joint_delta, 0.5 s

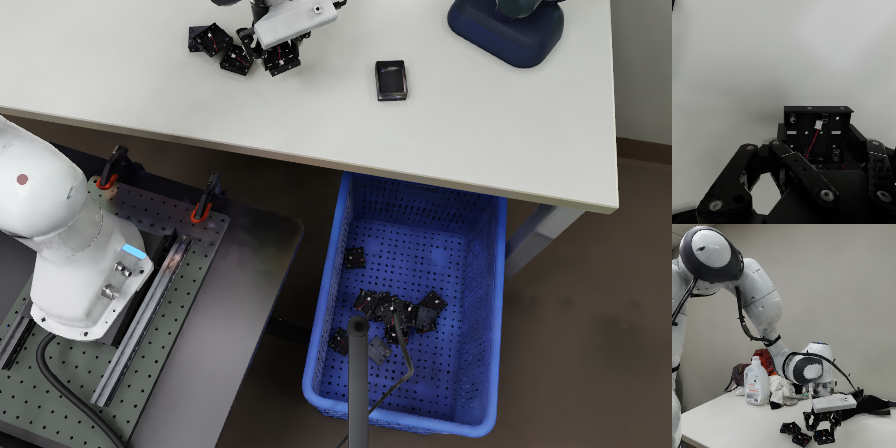R joints -12 10 -9 -140 3 150 -70, 456 -173 69, 0 0 -100, -71 70 0, 63. Camera -152 -481 831, 37 12 -92, 30 -95 0

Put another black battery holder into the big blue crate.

R511487490493487489522460
